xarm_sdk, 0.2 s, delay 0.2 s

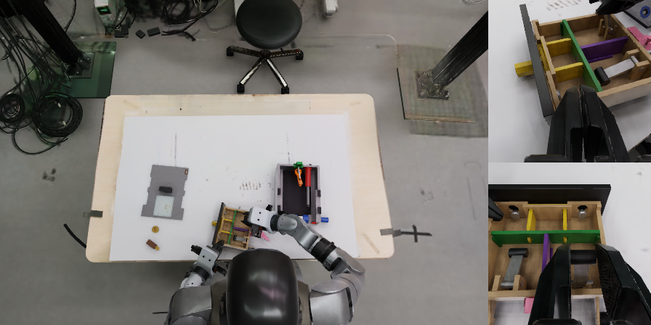R 224 25 56, 22 80 -56, 97 -25 3, 18. L 153 96 37, 77 -48 -42, -50 -86 5, 0. Camera 65 38 1115, 31 -1 -95, -1 -100 1
right.set_servo_cartesian([224.5, 25.2, 56.5, 177.1, -55.7, 77.9])
right.set_gripper_position(184)
left.set_servo_cartesian([152.6, 96.4, 36.8, 173.6, -65.0, -24.5])
left.set_gripper_position(0)

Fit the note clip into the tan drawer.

right.set_servo_cartesian([224.9, 26.7, 55.5, 177.5, -55.8, 77.8])
right.set_gripper_position(339)
left.set_servo_cartesian([147.9, 97.8, 29.2, 173.0, -62.9, -24.0])
